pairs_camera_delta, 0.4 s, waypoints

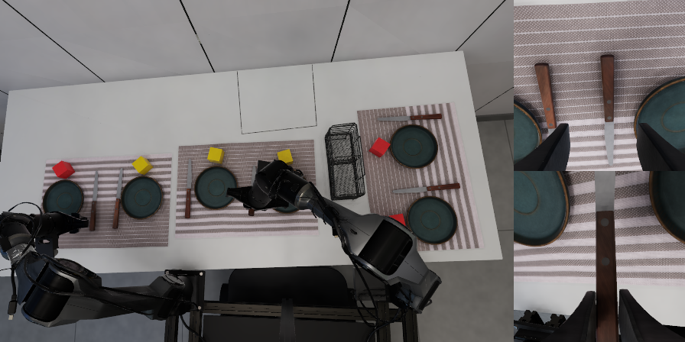R -13 97 870, -22 38 90, 97 21 15, 15. L -534 148 906, 6 8 99, -100 -1 6, 49. Camera 979, -9 -19 -98

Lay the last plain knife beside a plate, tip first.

R: position x=+1 y=+2 z=+23 rotation rx=+0.5 ry=+0.1 rz=-0.7 grip=-6 | L: position x=+0 y=+0 z=+0 grip=+1
